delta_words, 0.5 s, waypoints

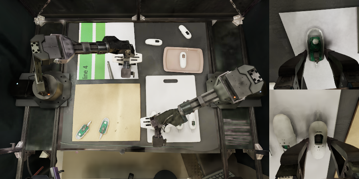R 100 964 48, 0 100 1, -100 0 -2, 37. L -39 967 366, -1 100 -1, -100 -1 0, 36. Camera 986, 0 98 22, 100 0 0

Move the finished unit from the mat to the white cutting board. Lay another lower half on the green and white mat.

R left 1 up 3 away 2 tipaway 0 open 15 L right 2 up 6 tipright 1 open 20
